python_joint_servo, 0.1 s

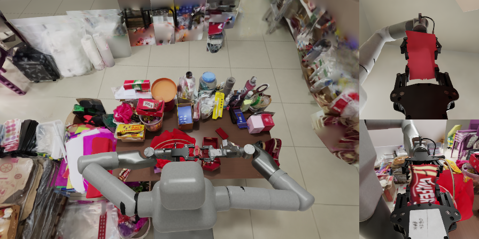R joints -67 84 41 -121 72 -18 59, 251 -127 308, 4 100 -5, 100 -4 -4, 50. L joints -86 52 116 -123 105 27 19, 255 -92 334, -5 -100 8, 100 -5 -5, 51. Camera -99 14 1334, 49 -3 -87, -6 -100 -1
right.servo_j([-1.177, 1.468, 0.721, -2.110, 1.265, -0.313, 1.034])
right.gripper.move(0.050)
left.servo_j([-1.498, 0.904, 2.027, -2.146, 1.824, 0.468, 0.329])
left.gripper.move(0.051)

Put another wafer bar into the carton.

right.gripper.move(0.046)
left.gripper.move(0.049)
